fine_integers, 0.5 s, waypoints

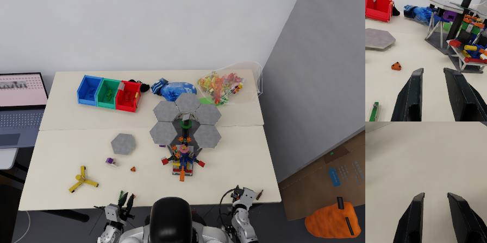R 202 -292 69, 85 -23 -48, -34 -92 -17, 25. L 164 182 121, 94 -30 -13, -27 -93 25, 21. Camera -16 -21 1102, 47 -2 -88, -1 -100 1
20185,-29157,6923,26000,-6060,15912,2457,16399,18198,12062,21173,-590,17855,2148

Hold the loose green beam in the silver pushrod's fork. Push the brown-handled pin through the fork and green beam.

14835,-34456,4225,23745,-8422,14079,2466,11820,24824,4587,24947,-1929,16995,2110
